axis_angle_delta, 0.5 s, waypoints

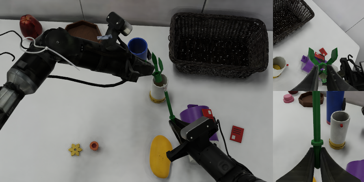R 293 -93 152, 70 59 -41, 62 -78 -6, 9. L 364 -13 309, 17 -82 -55, -72 -48 50, 9. Camera 16 -16 951, 41 3 -91, 7 -100 0

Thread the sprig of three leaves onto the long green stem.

right position: -0.4 0.1 -0.3; rotation: -0.13 -0.31 0.94 0.9; gripper: 0.0
left position: 0.0 -0.1 -0.2; rotation: -0.24 0.57 0.79 0.5; gripper: 0.4
